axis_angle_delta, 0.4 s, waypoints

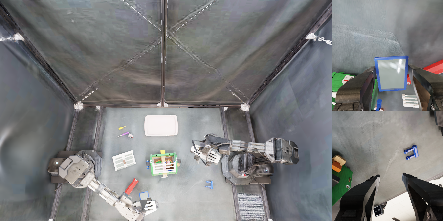R 1 -222 153, -24 -4 -97, -50 -85 16, 35. L -194 91 86, 22 -13 -97, -20 96 -18, 49. Camera -208 8 1243, 44 -2 -90, 0 -100 3

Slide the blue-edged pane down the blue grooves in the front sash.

right position: -1.0 2.4 -0.2; rotation: -0.24 0.35 -0.90 24.5; gripper: 3.5
left position: 4.7 -13.2 0.9; rotation: -0.09 -0.77 -0.63 24.2; gripper: 0.6
